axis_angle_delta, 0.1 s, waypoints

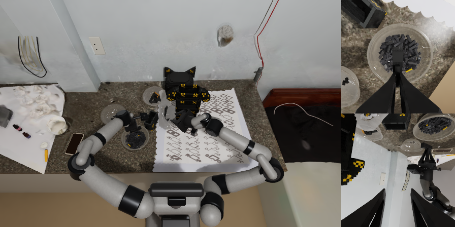R 388 -5 306, 53 69 -49, -83 55 -13, 40. L 409 237 148, 2 -9 -100, -95 -32 1, 6. Camera -121 22 1140, 54 -1 -84, -1 -100 0

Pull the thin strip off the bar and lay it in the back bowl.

right position: -0.2 1.6 -1.9; rotation: 0.52 0.14 -0.84 1.4; gripper: 4.0
left position: 0.3 -1.9 0.9; rotation: -0.21 -0.15 -0.96 9.8; gripper: 0.0
